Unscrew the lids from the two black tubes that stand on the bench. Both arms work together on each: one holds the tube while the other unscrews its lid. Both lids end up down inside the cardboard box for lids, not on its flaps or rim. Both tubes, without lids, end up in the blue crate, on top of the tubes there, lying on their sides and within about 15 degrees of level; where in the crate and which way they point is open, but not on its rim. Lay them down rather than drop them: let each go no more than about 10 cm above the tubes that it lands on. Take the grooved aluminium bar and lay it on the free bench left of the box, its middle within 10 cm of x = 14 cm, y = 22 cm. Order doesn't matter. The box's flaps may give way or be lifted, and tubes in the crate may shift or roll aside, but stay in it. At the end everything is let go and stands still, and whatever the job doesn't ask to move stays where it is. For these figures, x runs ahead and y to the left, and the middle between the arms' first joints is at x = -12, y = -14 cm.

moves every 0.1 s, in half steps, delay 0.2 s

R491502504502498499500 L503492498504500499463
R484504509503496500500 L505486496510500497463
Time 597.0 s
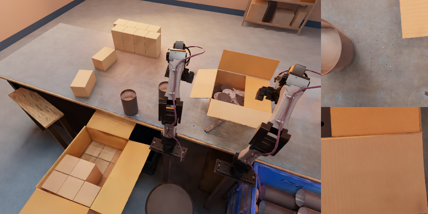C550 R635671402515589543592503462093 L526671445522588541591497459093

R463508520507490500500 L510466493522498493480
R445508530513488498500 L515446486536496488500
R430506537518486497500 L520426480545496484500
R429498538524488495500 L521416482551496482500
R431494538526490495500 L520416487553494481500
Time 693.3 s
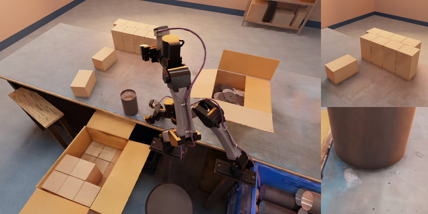C550 R477735439410526536536497593092 L492605427470508595595500530093

R484450495508498524500
R486458495507498520500
R488464494508498517500
R487466492508498517500
R487468492506496515500
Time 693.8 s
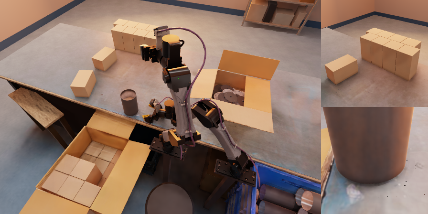C550 R475733439409519537538502592092 L492605427470508595595500530093

R487468492506496515500
R487470492506496515500
R487470492508496514500
R487470492508496514500
R487470492508496514500
R487470492508496514500
R487470492508496514500
R487470492508496514500
R490472493507496512500
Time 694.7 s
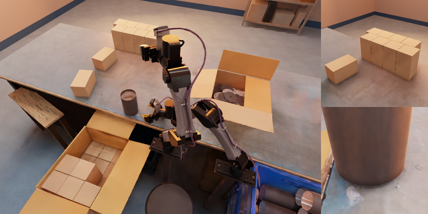C550 R475732439409518537538502592092 L492605427470508595595500530093

R492476496506496511500
R494480499503498508500
R497486500504498505500
R497488500
R497488500
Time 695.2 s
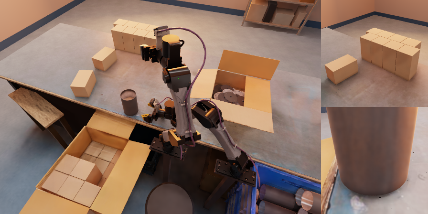C550 R474730438408514537538502593092 L492605427470508595595500530093

R497488500
R497488500
R497488500
R497490500
R497490500
R497494500
R497494500
R497496500
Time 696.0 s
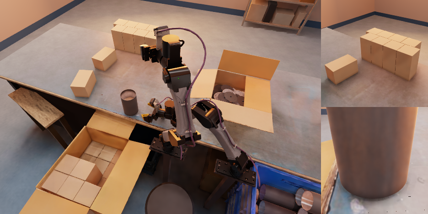C550 R474729438408512537538502593092 L492605427470508595595500530093

R484496505
R468496511
R447494522
R433492527
R433498527
R439508525494502495500
R449518525491504492500
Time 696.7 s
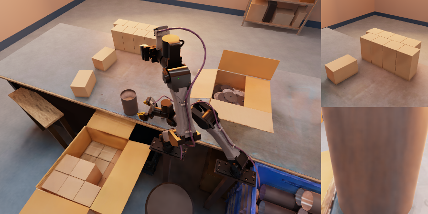C550 R466727441407508536536500593092 L492605427470508595595500530093

R456522525491504492500
R465522523490504490500
R473520520491504492500
R477518519491506492500
R476514515492504493500
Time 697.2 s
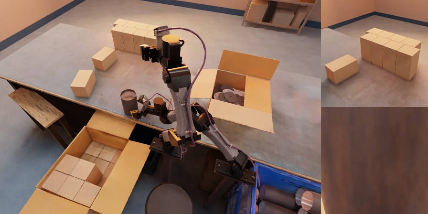C550 R455727445407507535535500594092 L492605427470508595595500530093

R481514511492504493500
R480514507492502493500
R482514506492502493500
R480514507494502492500
R480514507494502492500
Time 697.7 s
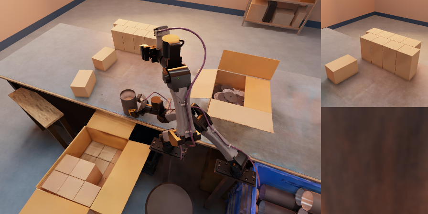C550 R453728447407508536536500593092 L492605427470508595595500530093

R480514507494502492500
R486514505495502494500
R491514504495502494500
R495514504495502494467
R495514504495502494467
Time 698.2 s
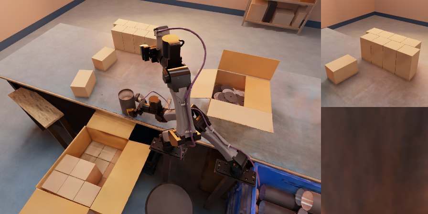C550 R450728448407508536536500593092 L492605427470508595595500530093

R497514502495502494469
R497514502495502494469
R497514502495502494469
R497514502495502494490
R497514502495502494490
R497514502495502494490
R498514501495502494490
R498514501496502495490
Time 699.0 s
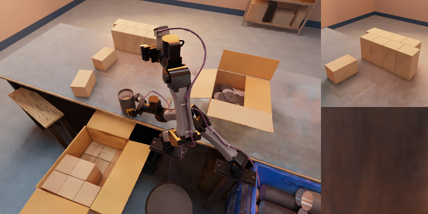C550 R449727448407509536536501593092 L492605427470508595595500530093

R501514502496502495490
R501514502496502495490
R501514502
R501516502
R501514502
R501514502
R501514502
R501516502
R503516500
R503514500
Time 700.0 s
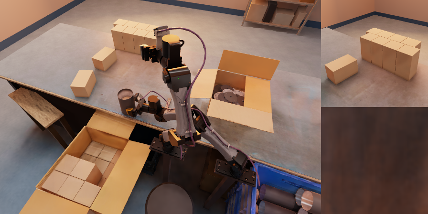C550 R449727448407509536537501593092 L492605427470508595595500530093

R503514500
R503516500
R503514500
R503514500
R503514500
R503516500
R503516500
R503514500
R503514500
R503514500
R503512500495500496490
R503500500488498497490
R504482502479498498490
R507460502466496498490
R512436499453494497490
R521406495442492498490
R527376483431488501490
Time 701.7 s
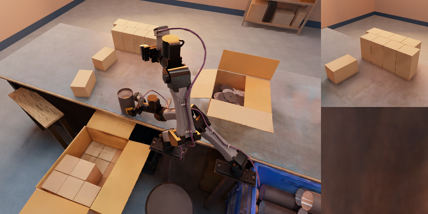C550 R449726449408513537538508592092 L492605427470508595595500530093

R535346474426486505490
R545314467423488510490
R553282458425490516490
R539290466451492521490
R519292476481492529490
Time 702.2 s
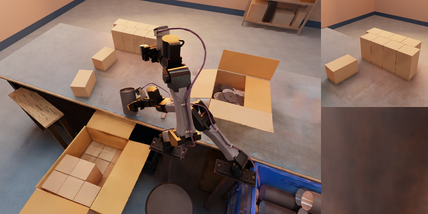C550 R455723445412540524543548577092 L492605427470508595595500530093

R500296487507490537490
R492292493520490540490
R492290496524488542490
R492290496525488541490
R492290496528488541490
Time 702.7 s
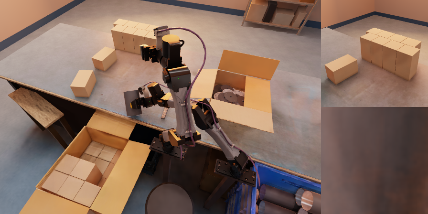C550 R459723443414548519548559565092 L492605427470508595595500530093

R490290497528488541490
R490290497528488541490
R492290499528488541490
R490290497530488540490
R490290497530488540490
R490290497530488540490
R492290499530488540490
R492290499530488540490
R492292499530488540490
R491292502531490542490
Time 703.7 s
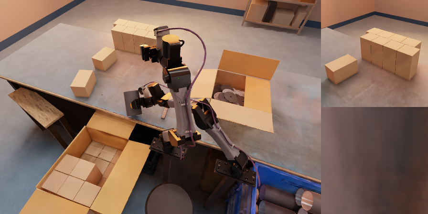C550 R459723442414549517547560564092 L492605427470508595595500530093

R491292504531490542490
R491292504531492542490
R491290504533492541490
R491292504533492541490
R489292506533492541490
R490292507534492542490
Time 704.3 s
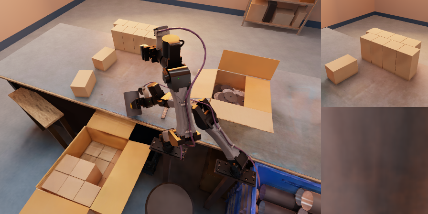C550 R459723441414549516547561564092 L492605427470508595595500530093

R490292507534492542490
R489290506534492542490
R489292506534492542490
R489292506534492542490
R489292506534492542490
R490292507534492542490
R489292506534492542490
R511258492510494540490
R511270492509494538490
R510284493510496537490
